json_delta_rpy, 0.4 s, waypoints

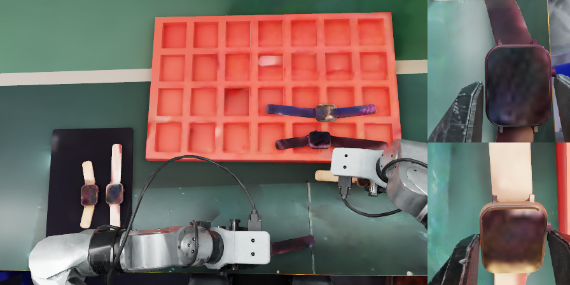R 274 -212 67, 1 5 -100, 98 -18 0, 35. L 146 2 102, -4 -64 -77, -100 2 4, 35. Camera 158 9 845, 24 9 -97, 0 -100 -9

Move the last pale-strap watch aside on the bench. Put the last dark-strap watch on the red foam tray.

{"right": {"position": {"x": 2.9, "y": 3.2, "z": 19.9}, "rotation": {"roll": 0.7, "pitch": -0.6, "yaw": 0.0}, "grip": 0.00}, "left": {"position": {"x": 12.1, "y": 5.8, "z": 26.3}, "rotation": {"roll": -3.3, "pitch": 0.2, "yaw": -0.1}, "grip": 0.00}}
